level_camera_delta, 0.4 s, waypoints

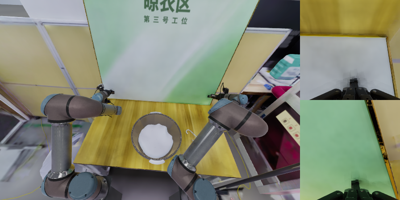R 612 818 839, -40 60 69, 87 48 10, 0. L -388 820 902, 4 50 86, -100 0 5, 0. Camera 942, 2 72 69, 100 -2 0

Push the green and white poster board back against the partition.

R502502534499500500501 L502501536498500500501
